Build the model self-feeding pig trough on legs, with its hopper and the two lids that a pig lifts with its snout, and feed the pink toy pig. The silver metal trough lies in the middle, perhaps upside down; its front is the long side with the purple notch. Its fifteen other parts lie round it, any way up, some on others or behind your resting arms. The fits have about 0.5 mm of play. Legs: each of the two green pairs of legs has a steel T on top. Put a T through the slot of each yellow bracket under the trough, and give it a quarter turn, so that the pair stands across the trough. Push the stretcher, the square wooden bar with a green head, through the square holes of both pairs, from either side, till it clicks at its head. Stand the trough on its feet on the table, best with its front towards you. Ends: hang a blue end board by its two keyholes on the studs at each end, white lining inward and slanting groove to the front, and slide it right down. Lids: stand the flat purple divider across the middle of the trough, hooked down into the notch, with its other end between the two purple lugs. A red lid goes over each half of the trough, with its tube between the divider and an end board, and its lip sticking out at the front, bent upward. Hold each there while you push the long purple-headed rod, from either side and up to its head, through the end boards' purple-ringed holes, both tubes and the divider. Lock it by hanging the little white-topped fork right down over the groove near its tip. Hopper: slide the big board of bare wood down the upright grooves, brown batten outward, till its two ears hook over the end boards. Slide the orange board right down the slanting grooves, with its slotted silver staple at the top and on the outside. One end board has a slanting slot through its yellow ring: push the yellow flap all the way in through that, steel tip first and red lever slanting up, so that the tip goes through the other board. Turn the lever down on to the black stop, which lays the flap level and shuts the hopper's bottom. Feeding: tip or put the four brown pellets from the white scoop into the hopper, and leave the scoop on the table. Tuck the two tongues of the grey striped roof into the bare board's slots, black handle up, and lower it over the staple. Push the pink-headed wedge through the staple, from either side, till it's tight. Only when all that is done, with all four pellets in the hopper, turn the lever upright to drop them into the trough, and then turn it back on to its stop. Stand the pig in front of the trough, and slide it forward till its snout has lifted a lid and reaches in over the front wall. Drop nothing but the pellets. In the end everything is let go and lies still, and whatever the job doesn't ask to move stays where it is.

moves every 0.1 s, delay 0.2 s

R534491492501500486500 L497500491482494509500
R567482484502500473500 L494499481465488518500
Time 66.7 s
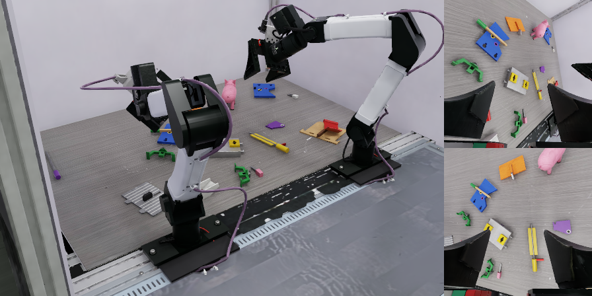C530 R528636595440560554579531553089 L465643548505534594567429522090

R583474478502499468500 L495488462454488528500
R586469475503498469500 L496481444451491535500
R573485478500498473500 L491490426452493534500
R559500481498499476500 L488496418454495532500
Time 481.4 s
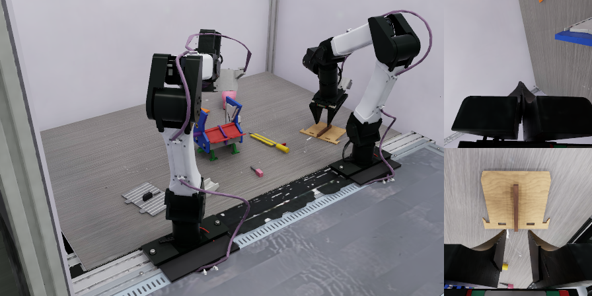C530 R587675592519596521578499437035 L473627563477551583502586448000

R499499501
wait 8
R499505503500499501500
R499511506500499502500
R499515507
R499516504
R500517498
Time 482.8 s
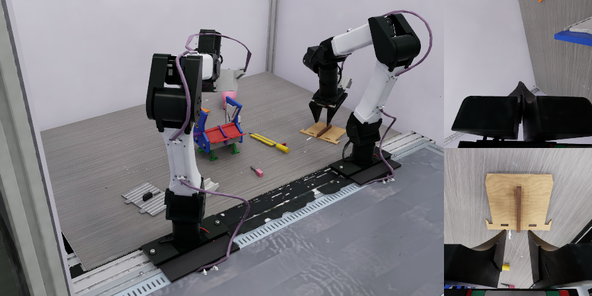C530 R586676594518595524577502437035 L473627562477551583502585448000

R502518494497499501500
R504519492496499501500
R504519491495499500500
R503519491495499500500
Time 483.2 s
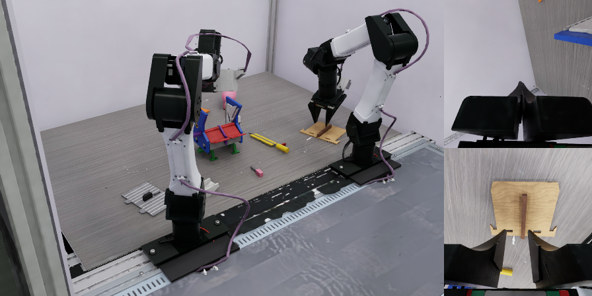C530 R587678596517595525577503437035 L473628562477551583502585448000

R502518490494499500500
R502516489495499500500
R502513490495499500500
R501511490496499501500
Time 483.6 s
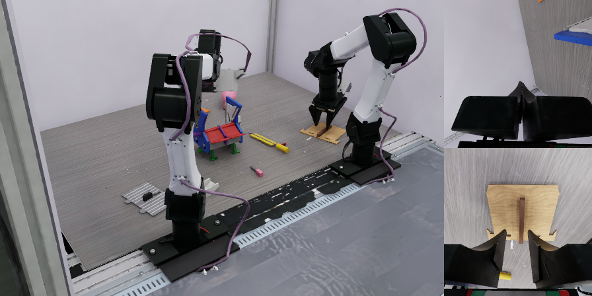C530 R587680596518595524577502436035 L473628562477551583502585448000

R501510490496499501500
R502510489495499501500
R502510489495499500500
R501508490496499500500
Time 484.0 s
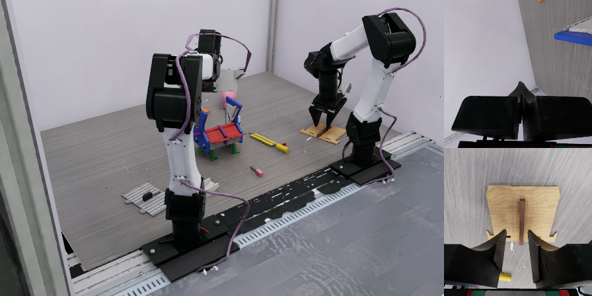C530 R587681596518595524577502437035 L473628562477551583502585448000

R500505494497499500500
R499502497
hold
hold
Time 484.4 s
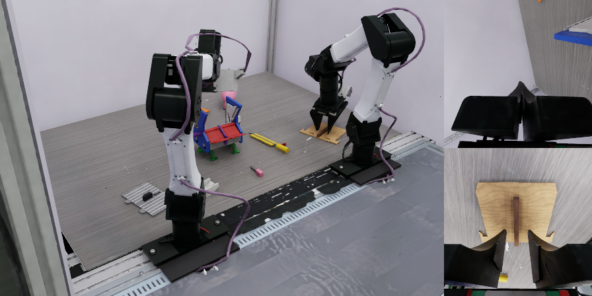C530 R588683594517596521578499437035 L473628562477551583502585448000

hold
hold
R500500500500500500465
R500500500500500500465
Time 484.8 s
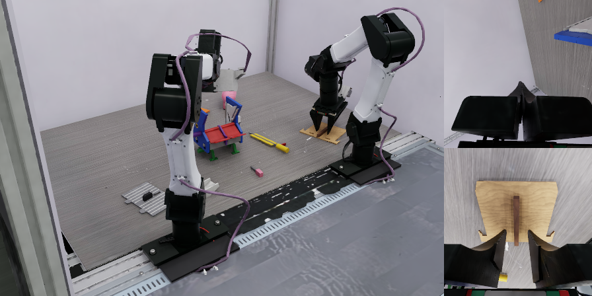C530 R588683594517596520578499437035 L473628562477551583502585448000

R500500500500500500478
R500500500500500500494
R500500500500500500493
R500500500500501500493
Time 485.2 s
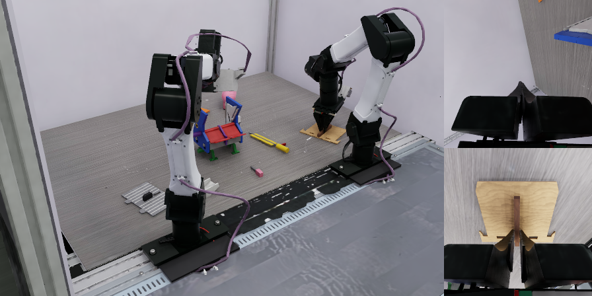C530 R588683594517596520578499437007 L473628562477551583502585448000

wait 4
R500482499 L535499506496519500514
R500464497499500500493 L571498511492538500510
R496453497499499503493 L595497510490550501518
R492448498500499505493 L607495508492555501508
R467455490495484514493 L603500499493554501515
R443462482490470520493 L598505492493551502510
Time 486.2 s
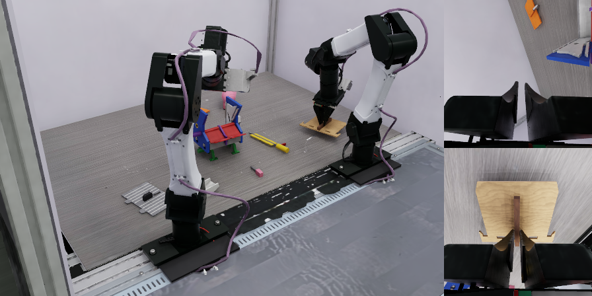C530 R586673595515596523578503437007 L492626565506556583485583446018

R426460475489459527493 L587505486495546501510
R420456471490454530493 L580502484497542501500
R425449466491454532493 L562501485499533500500
R428444462492454533493 L548501487499527501500
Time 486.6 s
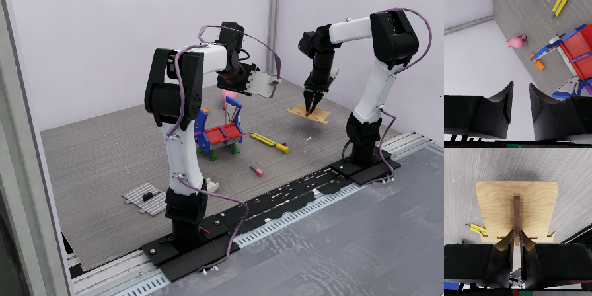C530 R569662592489598516591517462007 L517628562539560570463579452029

R437446463494458531493 L532500492500518501500
R445450464496462529493 L522499495500513501500
R461463469497470523493 L516499497501509500500
R472473473497476518493 L514499498500507500500
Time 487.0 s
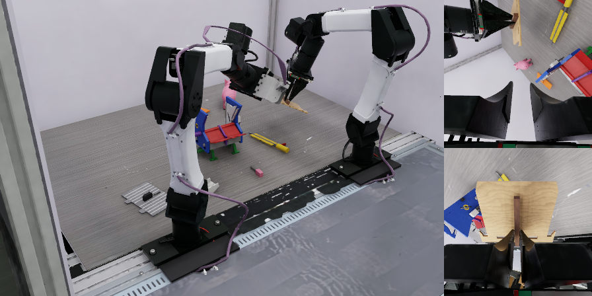C530 R550649584459591501591541498007 L525628559550561562455579458029

R483482481497484512493 L512499498500506500500
R489486488498489509493 L512499499500505500500
R492487493499493507493 L510499499500505500500
R494488494500495506493 L507499499500503500500
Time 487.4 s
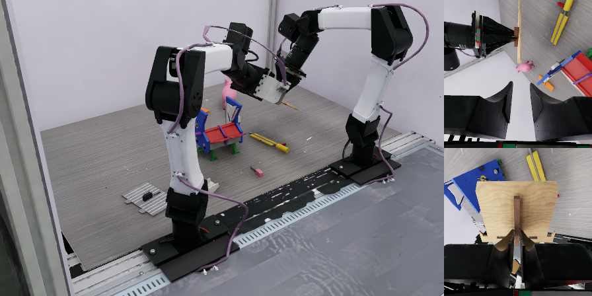C530 R544645579450586491585551512008 L527628559552561560453579460029

R494488495500496505493 L503499499
R494489496500496505493
R495490496500497504493
R497493497500498503493
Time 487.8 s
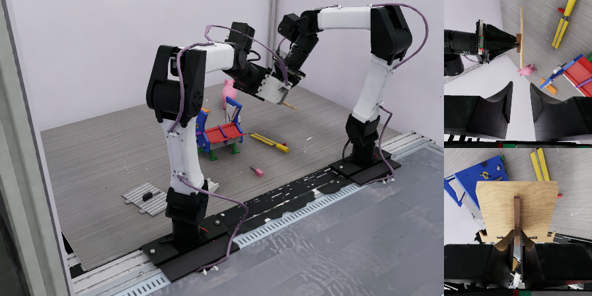C530 R543644578448585489584553514008 L529628558553561558452579462029

R499497497
R500498499
hold
hold
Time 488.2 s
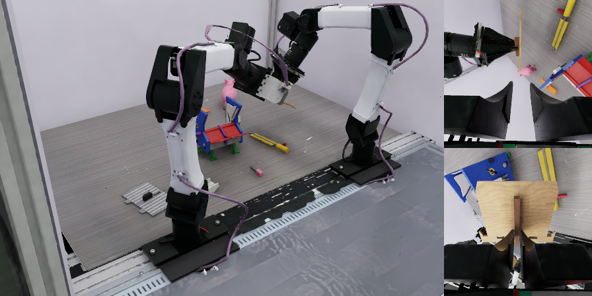C530 R542642578446583488582555515008 L529628558553561558452579461029

hold
L502498507502498498500
L506496514503497497500
L509498517503497497500
L511499518503497497500
L511500517503497497500
L510501517504498497500
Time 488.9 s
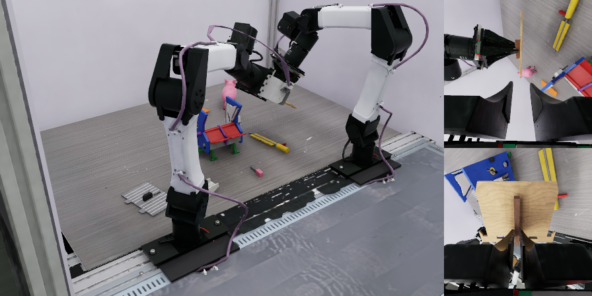C530 R542642578446583488582555515008 L532630561554561558452579461029

L509502516503498498500
L508503514503498498500
L507501512503498498500
L505500510502498498500
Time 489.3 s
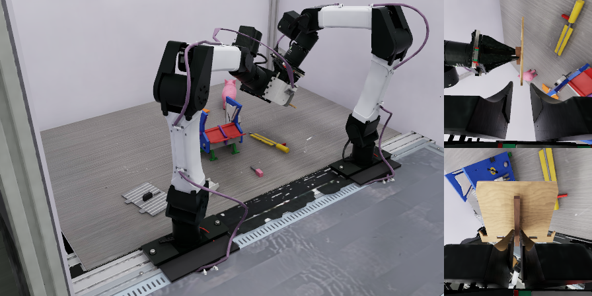C530 R542642578446583488582555515008 L535633564555561557452579461029

L503500509502498499500
L503502508
L503503507501498499500
L503503507
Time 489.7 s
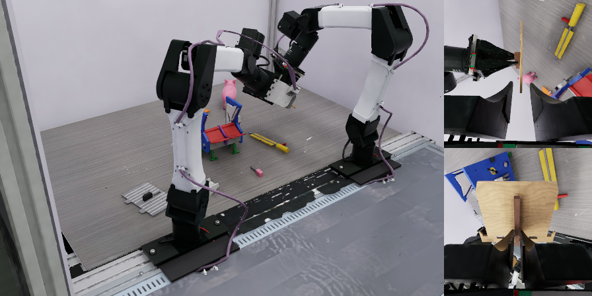C530 R542642578446583488582555515008 L536635565555562556452578461029

L501502506
L500499506501497499500
L499497505502497499500
L499497505502497499500
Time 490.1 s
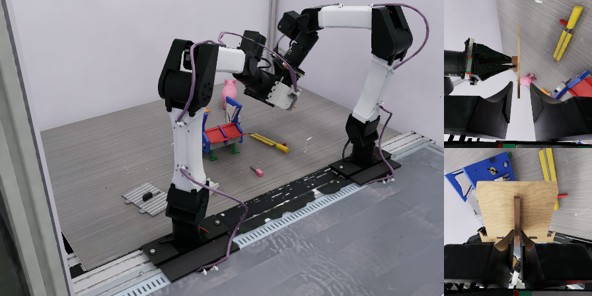C530 R542642578446583488582555515008 L537636565555563555451578460029

L499497505502497499500
L499497505502497499500
L499497505502498499500
L499498504
L499499502
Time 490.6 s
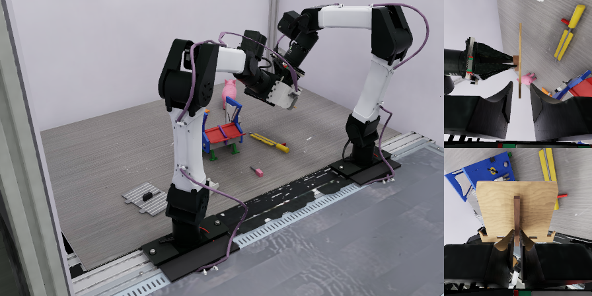C530 R542642577446583488582555515008 L537636566554562557452578461029

hold
hold
hold
hold
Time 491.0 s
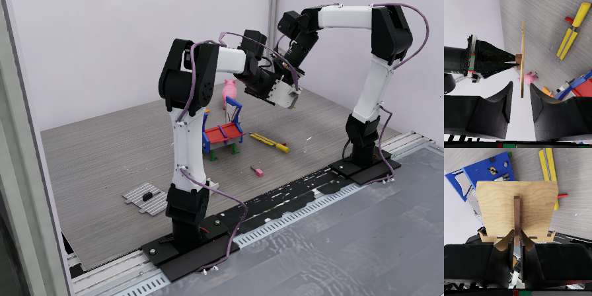C530 R542642578446583488582555515008 L537635567554561558453579461029

L499502499
hold
L499502499
L499502499
L499502499
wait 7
L500501499499500500470
L500501500499500500470
L500500500499500500480
hold
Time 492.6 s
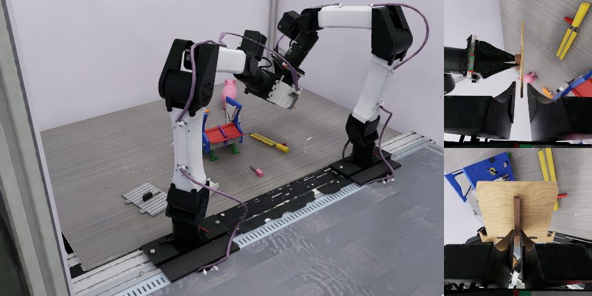C530 R543642578446583488582555515008 L537636566554561558453579461004

hold
hold
hold
hold
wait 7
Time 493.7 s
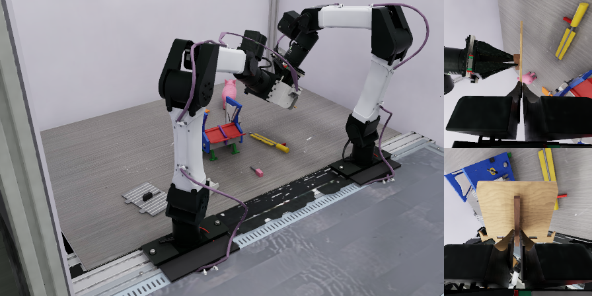C530 R543642578446583489582555515007 L537636566554562557452579460004

hold
R500500500500500500532
R500500500500500500532
R500500500500500500528
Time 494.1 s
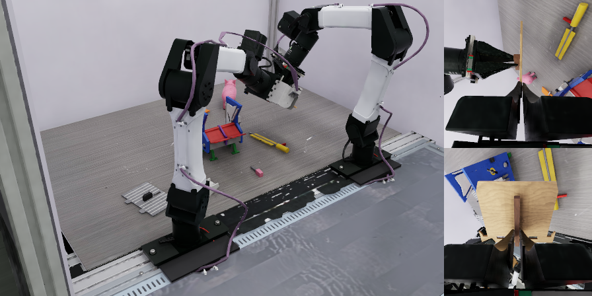C530 R543642578446583489582555515010 L537636566554562557452578460004

hold
hold
hold
hold
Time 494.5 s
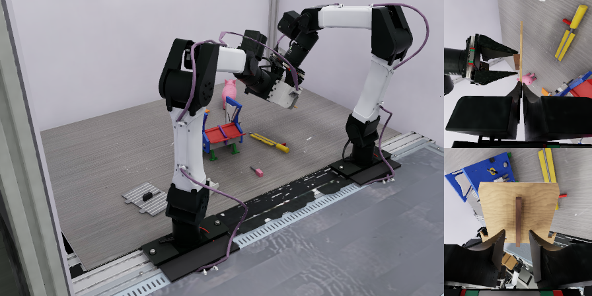C530 R543642578446583489582555515038 L538636566555562557453579460004

R504495501
R508490502501501501500
R512484501500501500500
R516481499
R517478501
R516479502
R512485500498498499500
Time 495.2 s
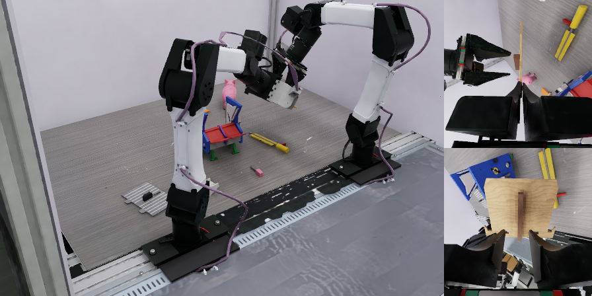C530 R545637579445583491582556515038 L538636566555562557453579460004

R509493497497497499500
R506501494496497498500 L476493494497498502497
R504503495495498499500 L453487489492496505497
R503502497496499499500 L435474487490493502497
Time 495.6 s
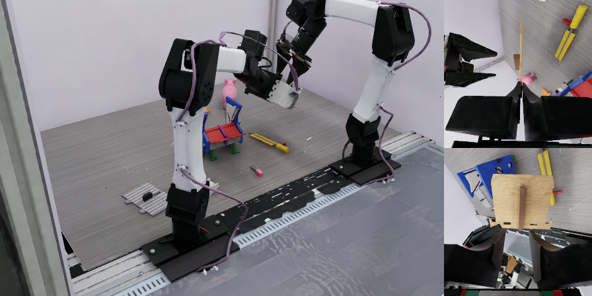C530 R547633580446583492582555517038 L537636566554562557453578460004

R502502498496499500500 L429459485491491499497
R502502499497499500500 L435451480491489492497
L441452476489489488497
L445453472487489483497
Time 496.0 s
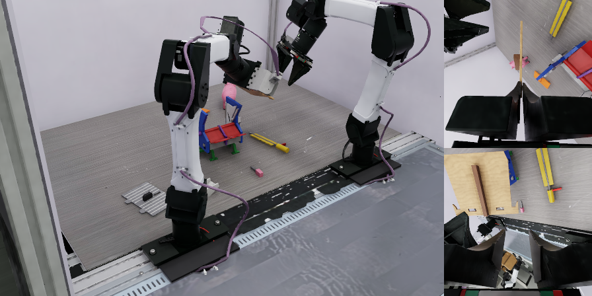C530 R548633579446584489582555516038 L515624568546565561459576450004

L448453469486488480497
L452455467485487475497
L457457465483487470497
R490500505519489502500 L462458463480485462497
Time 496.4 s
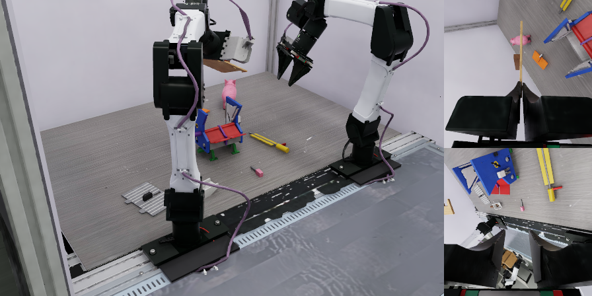C530 R548633579446583488582555516038 L494604565545560566480579442004

R481500510539478504500 L465461464477484454497
R469495510551469506500 L477483474471486448497
R462489510557465509500 L489501484466489444497
R454492512555466508500 L512533502460495446497
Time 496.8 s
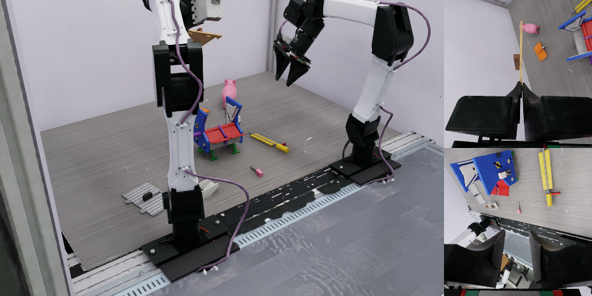C530 R544633578445583496575552540038 L475584559548549573519575437004

R446497514552467507500 L527554516456499450497
R438501507548468506500 L538572519454502458497
R434503501545469507500 L541577518455503465497
R443508495536474505500 L538562513466504475497
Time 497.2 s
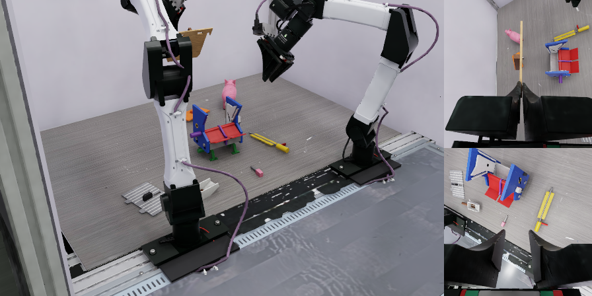C530 R530630574437577509546529584038 L473598566564548560549534420004

R454511491528478503500 L533547510476504482497
R472508498519488502500 L524528501487502489497
R483505504513495502500 L517517497494502493497
R490500509509500503500 L512509495497501494497
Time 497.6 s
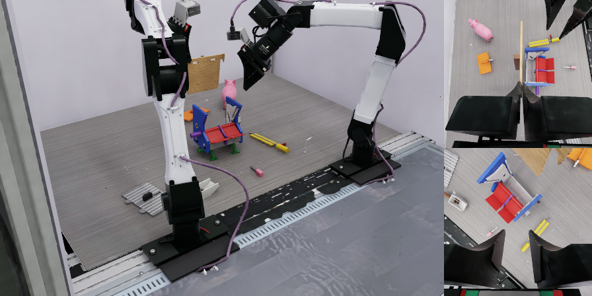C530 R516634568434574508519506598038 L481615572573552545550504414004

R492498509507502504500 L509497494500501496497
R493499507506502503500 L510491492501502496497
R494499505504502503500 L510490490500502496497
R496499502503501502500 L510491490500502496497
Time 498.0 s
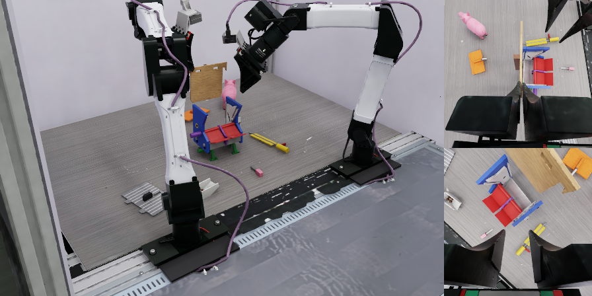C530 R515634570433573512518501598038 L481620573573552544551501414004

R497499501 L510492490500502496497
L510492490499502496497
L509495492499502496497
L507499496498502497497
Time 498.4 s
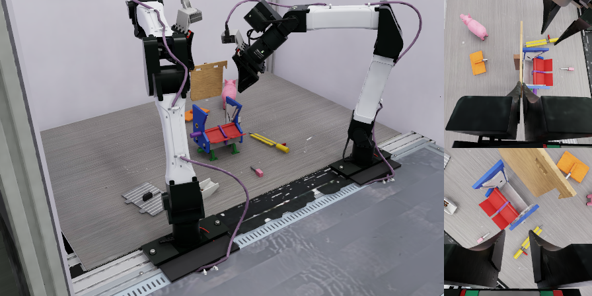C530 R514634571432572515519498598038 L482618572573551544551502414004

R501500499 L504503497497501498497
R502500499 L501504498497500499497
R502500499 L500504499
R501500499 L499504500
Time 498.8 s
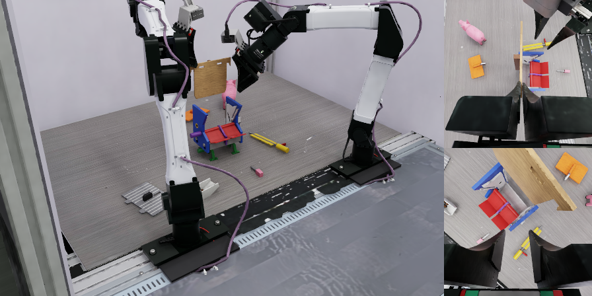C530 R513634571432571515519498598038 L484617571575550543549501413004

L499504500
R501499499 L499504501
R501499499 L499503501
L499503501
L499503501
L499503501
L499503501
L499503501
L499502501
L499502501
L499501501
